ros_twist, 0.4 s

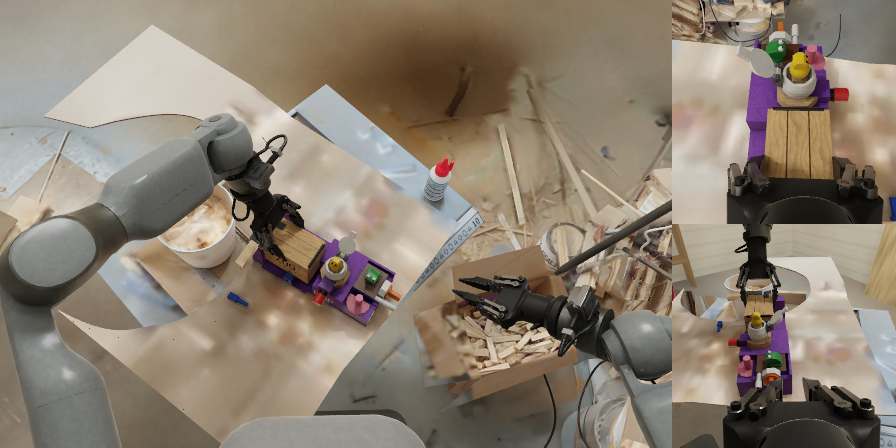R 393 -288 185, 48 69 -54, 82 -58 0, 25. L 524 23 95, -27 -40 -88, -84 54 2, 71. Camera 70 -43 1113, 44 -2 -90, -3 -100 1

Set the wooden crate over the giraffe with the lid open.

right_twist: {linear: {x: 0.000, y: 0.000, z: 0.000}, angular: {x: 0.00, y: 0.00, z: 0.00}}
right_gripper: {position: 0.025}
left_twist: {linear: {x: -0.003, y: 0.002, z: -0.017}, angular: {x: 0.00, y: 0.00, z: 0.00}}
left_gripper: {position: 0.030}
